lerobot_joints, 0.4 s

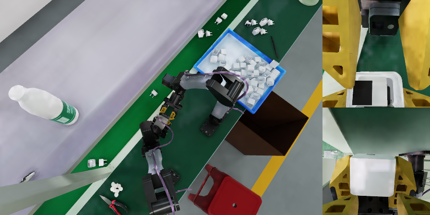R joints 6 98 46 -47 -64 78, 218 -59 76, -16 88 -44, -98 -19 -3, 33. L joints -35 89 28 17 35 28, 219 -40 44, 15 -81 -57, -98 -19 1, 38. Camera 108 115 1001, 17 -20 -96, -77 -63 0
{"right_j1.pos": 6.0, "right_j2.pos": 97.9, "right_j3.pos": 46.5, "right_j4.pos": -47.2, "right_j5.pos": -63.6, "right_j6.pos": 78.3, "right_grip.pos": 35, "left_j1.pos": -35.0, "left_j2.pos": 89.4, "left_j3.pos": 27.6, "left_j4.pos": 17.4, "left_j5.pos": 35.2, "left_j6.pos": 28.3, "left_grip.pos": 41}

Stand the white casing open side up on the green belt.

{"right_j1.pos": -10.4, "right_j2.pos": 103.0, "right_j3.pos": 53.7, "right_j4.pos": -76.5, "right_j5.pos": -57.5, "right_j6.pos": 47.0, "right_grip.pos": 35, "left_j1.pos": -33.5, "left_j2.pos": 90.8, "left_j3.pos": 29.8, "left_j4.pos": 12.7, "left_j5.pos": 36.4, "left_j6.pos": 30.7, "left_grip.pos": 35}
